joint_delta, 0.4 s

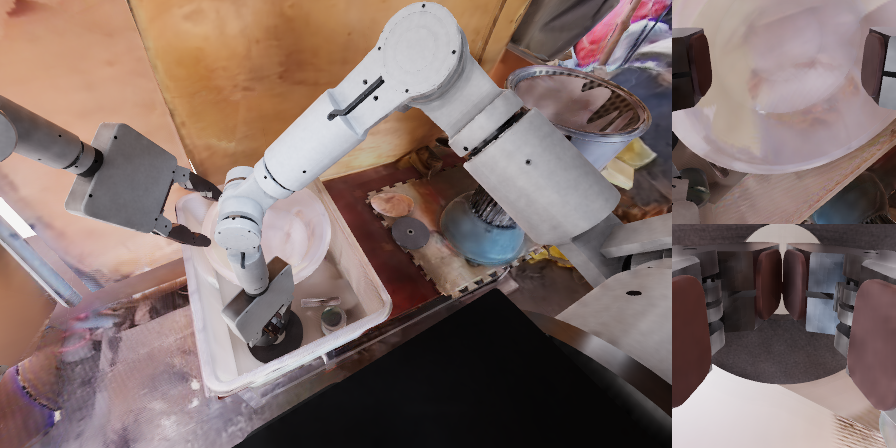R joints -152 -107 -51 81 -44 44 40, 395 -30 122, 8 1 -100, 41 -91 3, 22. L joints -150 -97 139 -89 -44 99 -115, 616 9 383, 25 -39 -88, 64 -61 46, 101. Torso joints 12. Base. Head -29 48. Camera 54 -30 896, 58 -32 -75, -48 -88 0

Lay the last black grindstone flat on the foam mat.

R501500500500501503496538 B500500500 E501500
